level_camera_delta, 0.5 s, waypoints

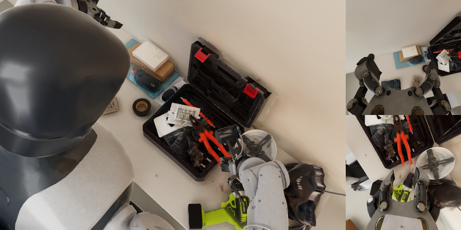R 180 1045 359, -20 83 52, 94 0 35, 51. L -199 874 798, 65 60 46, 56 2 -83, 121. Camera 1211, 0 90 44, 100 0 0

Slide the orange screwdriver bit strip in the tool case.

R504493487501503501499
